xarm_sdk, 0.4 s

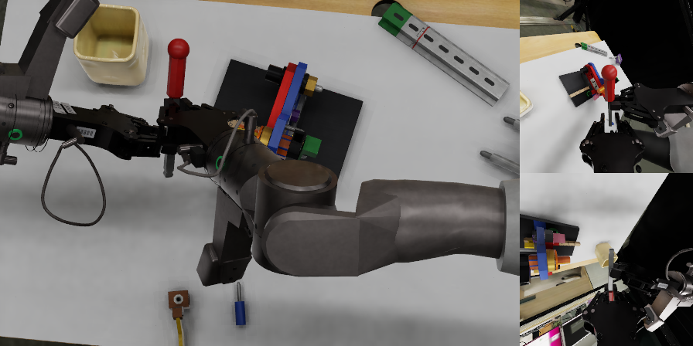R 390 110 232, 53 51 -68, -28 86 43, 10. L 358 125 204, 7 -82 -57, -54 -51 67, 23. Camera 149 -7 1087, 20 2 -98, 10 -99 0
right.set_servo_cartesian([390.0, 109.8, 232.1, 147.5, 36.6, 177.2])
right.set_gripper_position(117)
left.set_servo_cartesian([358.5, 124.8, 203.8, 130.2, -28.3, -17.3])
left.set_gripper_position(281)

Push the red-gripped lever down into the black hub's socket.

right.set_servo_cartesian([390.3, 109.9, 232.2, 147.5, 36.6, 177.1])
right.set_gripper_position(0)
left.set_servo_cartesian([359.5, 121.7, 202.1, 129.6, -28.1, -17.0])
left.set_gripper_position(0)
